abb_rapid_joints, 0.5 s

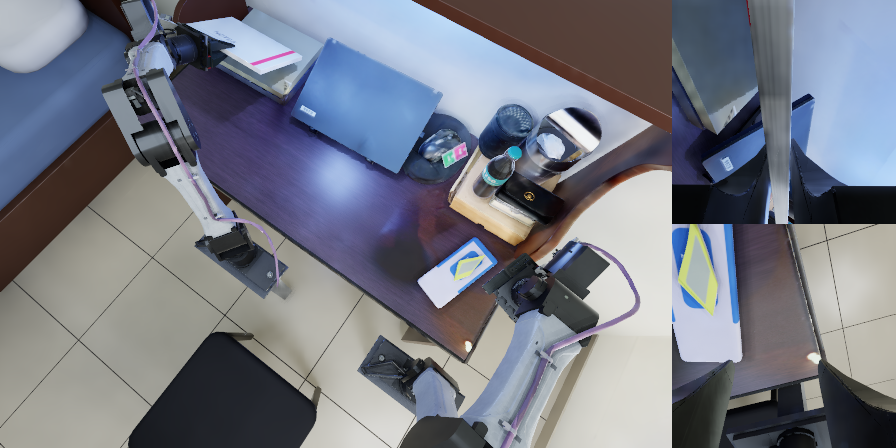R joints -8 71 57 -56 4 8, 236 -289 137, 34 -12 -93, -29 -96 2, 62. L joints 57 111 84 -17 46 -55, 375 566 178, 87 2 -49, 49 2 87, 12. Camera -17 -47 853, 25 18 -95, 58 -81 0
T_ROB_R: MoveAbsJ [-7.9,70.6,57.1,-55.7,4.0,8.0], vmax, fine, tool0;
T_ROB_R: g_MoveTo 62.4;
T_ROB_L: MoveAbsJ [56.8,111.5,84.1,-17.2,46.1,-54.9], vmax, fine, tool0;
T_ROB_L: g_MoveTo 11.9;

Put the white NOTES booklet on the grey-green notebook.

T_ROB_R: MoveAbsJ [-42.2,70.7,69.7,-64.8,0.1,0.1], vmax, fine, tool0;
T_ROB_R: g_MoveTo 61.7;
T_ROB_L: MoveAbsJ [52.8,117.8,88.1,-10.4,41.9,-61.2], vmax, fine, tool0;
T_ROB_L: g_MoveTo 0.0;
